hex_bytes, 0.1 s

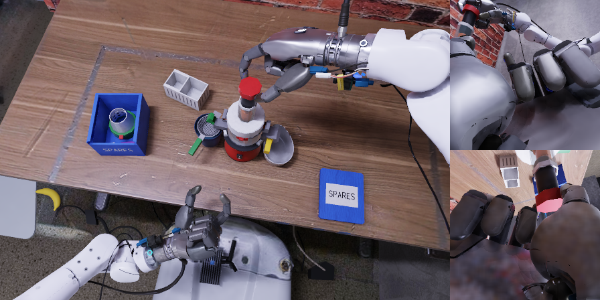R 58 517 332, -45 87 -22, 43 -1 -90, 39, tips -53 -139 232, -52 -188 234, -20 -138 138, 3 -141 131, 16 -149 122. L -36 671 155, 12 -80 58, 92 -13 -37, 47, tips -74 143 214, -73 199 215, -36 150 119, -14 155 117, 2 161 108. Camera 810, 0 93 36, 100 0 0

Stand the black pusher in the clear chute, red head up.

8058028078008008005D08008008008008008008008008008008008008008008008008008008008008007BF800800800800800800800800800800800800800800800
